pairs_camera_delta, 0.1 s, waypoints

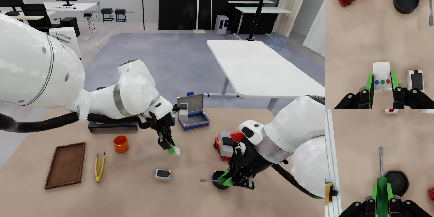R 210 230 580, -38 71 59, 9 -61 79, 19. L 33 146 685, 38 82 43, -7 49 -87, 34. Camera 599, 1 -79 -61

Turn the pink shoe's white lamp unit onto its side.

R: position x=+0 y=+0 z=+0 rotation rx=+0.2 ry=+0.0 rz=-0.1 grip=-19 | L: position x=+9 y=+2 z=-3 rotation rx=+0.2 ry=-20.7 rz=+19.0 grip=-34
